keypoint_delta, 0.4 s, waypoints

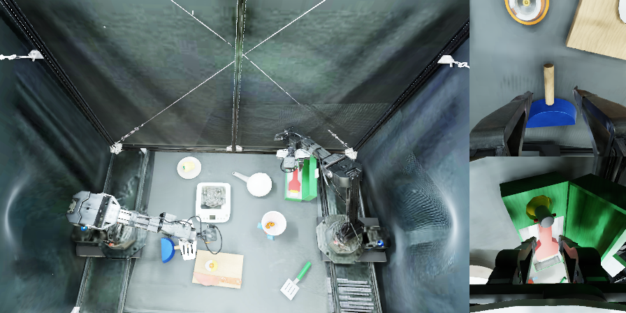R 321 1207 514, 24 86 -46, 92 -35 -18, 31. L -170 1201 169, -7 100 -3, 17 -2 -99, 44. Camera 1263, 2 90 43, 100 -3 0

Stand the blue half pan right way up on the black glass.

R500500500496501501504498499 L499508500496500500495498509
